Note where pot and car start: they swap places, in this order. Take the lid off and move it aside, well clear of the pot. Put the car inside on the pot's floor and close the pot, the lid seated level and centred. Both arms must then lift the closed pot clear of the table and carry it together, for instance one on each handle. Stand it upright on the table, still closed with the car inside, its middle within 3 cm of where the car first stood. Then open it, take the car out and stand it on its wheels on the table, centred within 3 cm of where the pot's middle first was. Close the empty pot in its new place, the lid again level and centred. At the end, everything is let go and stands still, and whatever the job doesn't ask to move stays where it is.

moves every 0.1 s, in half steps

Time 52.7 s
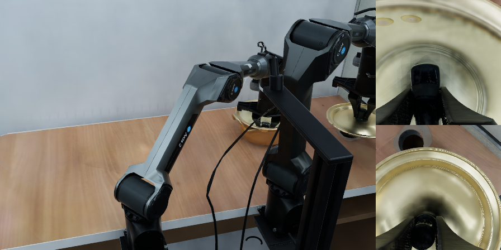C532 R607640484511598515580500440023 L555674517504598517597501475028

L495504503500500500491
L495504503500500500491
L496482501503500497491
L494458499505500495490
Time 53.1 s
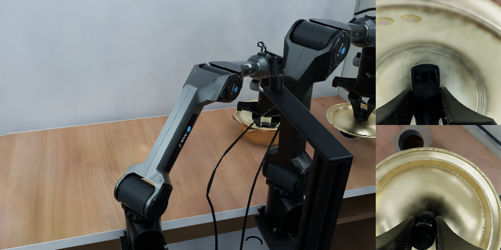C532 R607640484511598515580500440023 L555674517504598517597501475028

L495426497510500492490
L496396499515500487490
L498378502518500486490
L496376501520500486490
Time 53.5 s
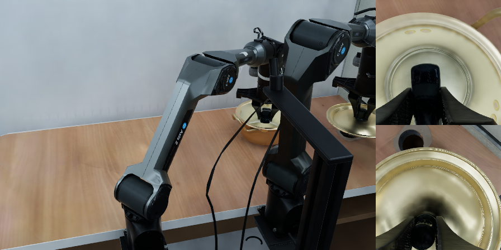C532 R607640484511598515580500440023 L554662517508597523597498475028

L494392501517500488490
L493408496512500491490
L495442497507500495490
L495468497
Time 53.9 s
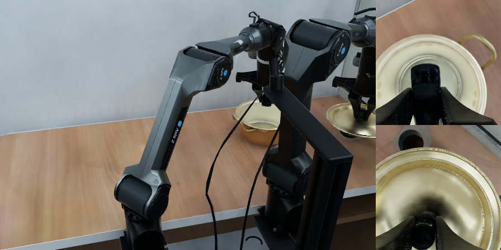C532 R607640484511598515580500440023 L554648517513595530597495475028

L497482497
L498482498
L498482500
L498482500
L498482500
L498482500
L500482498
L500484500
